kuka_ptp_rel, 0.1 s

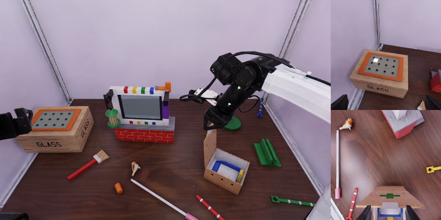R joints 36 98 100 -71 -9 -22, 296 -152 233, 20 34 -92, 86 -51 0, 43. L joints -1 33 50 -38 -11 -6, 238 430 311, 92 18 -35, 20 -98 3, 94. Camera -158 -20 663, 77 2 -64, 2 -100 -1

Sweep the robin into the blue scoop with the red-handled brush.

R: PTP_REL {A1 -0.01, A2 -0.06, A3 -0.16, A4 0.08, A5 0.00, A6 0.01}
R: GRIP(44.1)
